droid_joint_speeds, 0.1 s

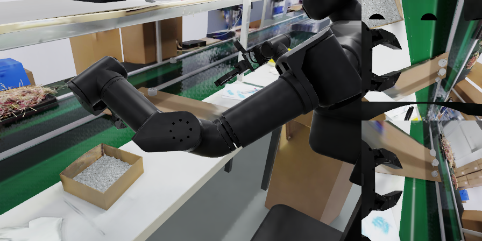R joints -19 -21 -16 -107 -9 81 40, 574 -322 96, 65 39 -65, 24 -92 -31, 73. L joints -52 43 -14 -72 68 89 -11, 576 264 146, 34 -58 -74, -23 -82 53, 72. Camera -88 802 610, 55 -67 -49, -78 -63 0

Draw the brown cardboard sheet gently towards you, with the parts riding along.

[-0.58, 0.25, 0.18, 0.84, 0.10, -0.17, -0.19, 0.50, 0.38, -0.92, 0.82, -0.10, 0.31, -0.20, 1.66, 0.49]
